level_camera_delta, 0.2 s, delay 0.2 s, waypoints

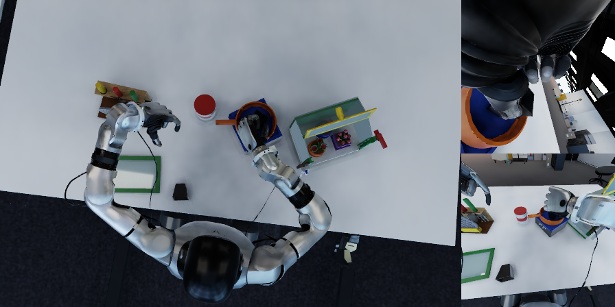R 76 1340 286, 45 57 69, 82 2 -57, 41, tips -14 -70 135, -14 -125 133, 0 -81 80, 14 -82 76, 29 -85 72. L -167 1263 232, 16 80 -58, 65 36 67, 53, tips -11 59 137, -13 126 133, -1 80 80, 14 84 74, 31 84 74. Camera 1461, 0 99 15, 100 0 0

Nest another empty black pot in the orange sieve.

R498504498501499500459t500500500i500501500 L500500500500500500505t500500500i500500500r500500500
